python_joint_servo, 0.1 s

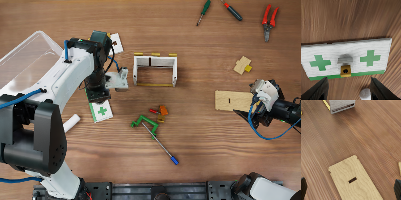R joints -31 81 43 -41 -49 -85, 276 -273 116, 51 58 -64, 81 -58 13, 93. L joints -14 110 77 -65 -5 63, 311 194 68, -10 10 -99, -96 -25 8, 44. Camera 62 27 786, 31 0 -95, -2 -100 0
right.servo_j([-0.545, 1.422, 0.757, -0.713, -0.860, -1.482])
right.gripper.move(0.093)
left.servo_j([-0.238, 1.912, 1.347, -1.138, -0.080, 1.102])
left.gripper.move(0.044)

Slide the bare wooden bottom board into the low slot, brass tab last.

right.servo_j([-0.503, 1.602, 0.951, -0.877, -0.732, -1.743])
left.servo_j([-0.330, 2.012, 1.519, -1.283, -0.271, 0.932])
left.gripper.move(0.045)
